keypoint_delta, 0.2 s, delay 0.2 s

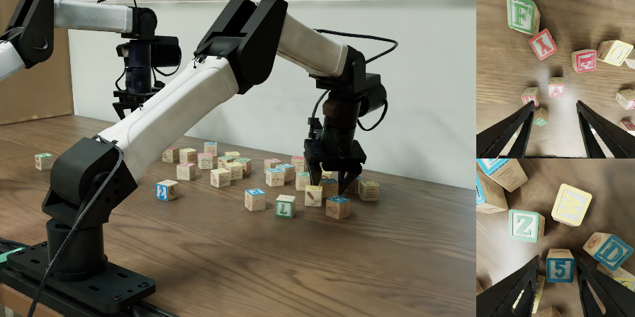R 173 325 1019, -6 96 29, 99 3 13, 50. L -221 266 1252, -2 100 -2, 82 0 -57, 60. Camera 341, 0 25 97, 100 -1 0

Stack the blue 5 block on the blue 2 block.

R500495501531501504470499497 L501527494493501506508501495
